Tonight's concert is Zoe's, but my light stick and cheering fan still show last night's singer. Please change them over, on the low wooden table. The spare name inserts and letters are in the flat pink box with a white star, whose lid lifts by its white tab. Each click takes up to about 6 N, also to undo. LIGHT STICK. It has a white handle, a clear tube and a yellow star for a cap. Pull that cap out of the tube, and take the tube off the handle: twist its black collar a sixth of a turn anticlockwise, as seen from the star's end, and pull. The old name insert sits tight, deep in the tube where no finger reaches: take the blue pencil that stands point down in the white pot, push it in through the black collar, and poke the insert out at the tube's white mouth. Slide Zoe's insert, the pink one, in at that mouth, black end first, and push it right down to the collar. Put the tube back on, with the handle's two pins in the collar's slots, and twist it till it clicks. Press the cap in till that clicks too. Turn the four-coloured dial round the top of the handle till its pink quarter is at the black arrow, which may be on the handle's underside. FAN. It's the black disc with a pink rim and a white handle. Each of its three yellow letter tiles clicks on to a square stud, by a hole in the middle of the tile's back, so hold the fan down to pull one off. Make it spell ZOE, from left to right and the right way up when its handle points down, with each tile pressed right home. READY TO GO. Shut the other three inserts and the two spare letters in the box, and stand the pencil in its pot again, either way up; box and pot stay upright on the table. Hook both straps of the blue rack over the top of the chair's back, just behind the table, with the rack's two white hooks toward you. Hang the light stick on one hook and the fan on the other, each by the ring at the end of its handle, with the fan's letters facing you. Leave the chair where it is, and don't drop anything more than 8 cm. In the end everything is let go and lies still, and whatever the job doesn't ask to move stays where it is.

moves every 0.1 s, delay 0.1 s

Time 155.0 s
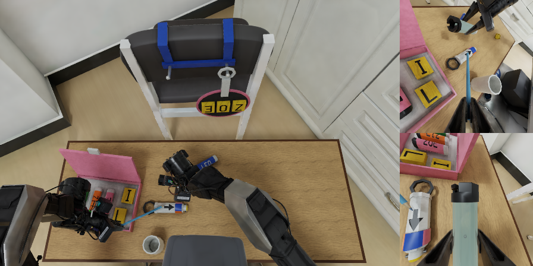C566 R477731305468592524520482596032 L440716267552584489566451443006

R508496495490516503490 L525475494487498506495
R508497495490516502490 L523471491489498508495
R506497497494510501490 L516479497495500504495
R505498497494509501490 L513478495497500505495
R506498496492513502490 L511474488493497511495
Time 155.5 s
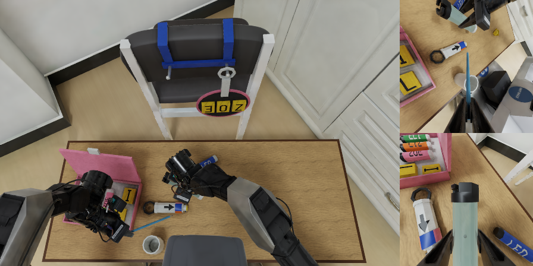C566 R480731302470593518542496591032 L448707261544586475574449456006

R506499496494510501490 L511476491496500508495
R506498497494511501490 L512475492496500508495
R506498496492514501490 L511472487492497512495
R505498497494509501490 L511478492496500507495
R506499497493510501490 L511477493496500508495
